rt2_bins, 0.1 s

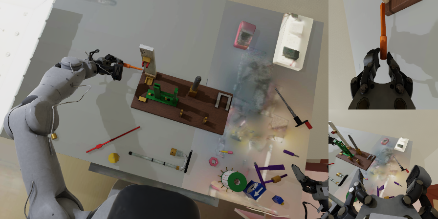R 353 -448 320, 89 37 -26, 38 -92 2, 121. L 612 325 43, 58 -51 -64, -73 2 -68, 17. Camera 242 4 1031, 21 6 -98, 26 -97 0

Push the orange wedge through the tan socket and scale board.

0 128 128 128 128 128 128 0 128 127 127 128 128 126 255
